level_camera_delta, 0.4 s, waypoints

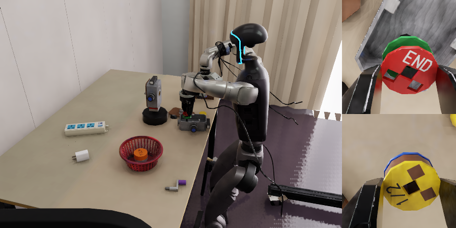R 166 658 1330, 0 100 0, -56 0 -83, 39. L 71 678 1153, 0 100 0, 43 0 -90, 38. Camera 756, 0 51 86, 100 0 0

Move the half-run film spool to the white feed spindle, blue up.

R500500500500500500461 L500512501501501498462
